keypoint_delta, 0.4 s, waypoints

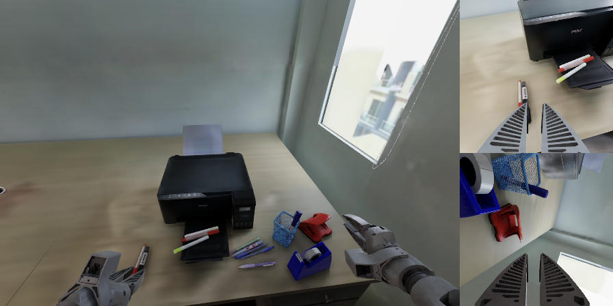R 396 510 415, 6 38 92, -22 -90 38, 24. L -270 573 286, 2 72 70, 99 8 -11, 26. Base. Camera 675, 0 51 86, 100 0 0

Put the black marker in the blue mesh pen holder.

R500500500500504498498496502 L479507506484521477492528462 B500500500
